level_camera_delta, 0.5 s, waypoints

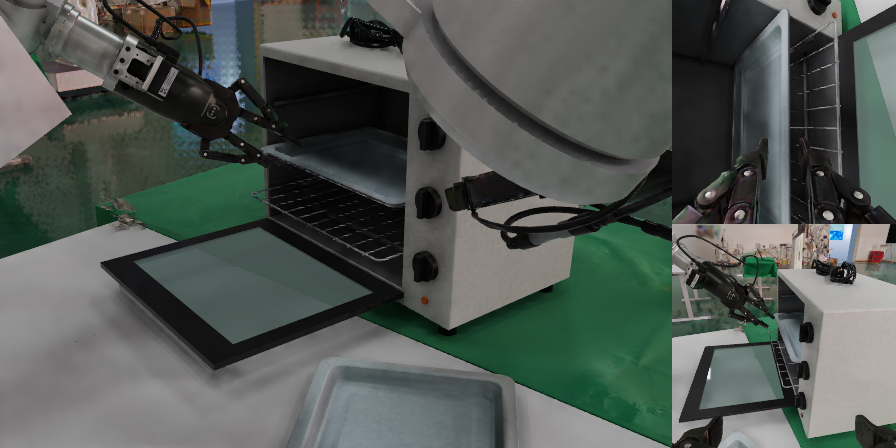R 149 239 656, -41 47 78, 89 0 46, 119. L -68 292 971, 84 53 15, -45 82 -35, 28. Camera 485, 0 38 93, 100 0 0

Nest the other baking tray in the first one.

R500500500 L551535514500500501501
